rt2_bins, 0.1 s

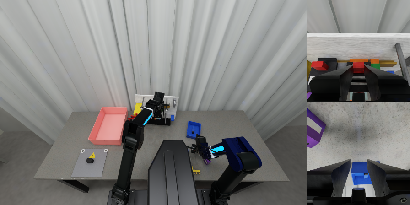R 300 -236 74, 48 -11 -87, 29 96 4, 31. L 584 46 270, 72 -8 -69, -10 -99 1, 20. Camera -105 74 996, 70 1 -72, -1 -100 -1

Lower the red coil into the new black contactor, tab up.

0 128 128 128 128 128 128 157 128 128 128 128 128 128 255
